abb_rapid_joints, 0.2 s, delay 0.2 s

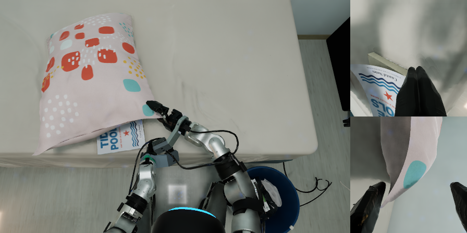R joints -76 -19 46 39 -45 -27 7, 379 125 246, 42 88 -22, 10 20 98, 78. L joints -22 4 -16 12 74 32 -32, 292 141 32, 65 11 -76, -72 -23 -65, 0. Camera 161 22 915, 29 5 -96, 14 -99 0
T_ROB_R: MoveAbsJ [-76.5,-19.2,45.5,39.1,-45.0,-27.3,7.0], vmax, fine, tool0;
T_ROB_R: g_MoveTo 77.6;
T_ROB_L: MoveAbsJ [-22.3,3.9,-15.7,11.8,74.1,32.2,-32.4], vmax, fine, tool0;
T_ROB_L: g_MoveTo 0.0;

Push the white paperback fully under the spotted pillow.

T_ROB_R: MoveAbsJ [-76.5,-19.2,45.5,39.1,-45.0,-27.3,7.1], vmax, fine, tool0;
T_ROB_L: MoveAbsJ [-43.1,-4.7,-1.6,44.1,67.8,42.2,-16.2], vmax, fine, tool0;
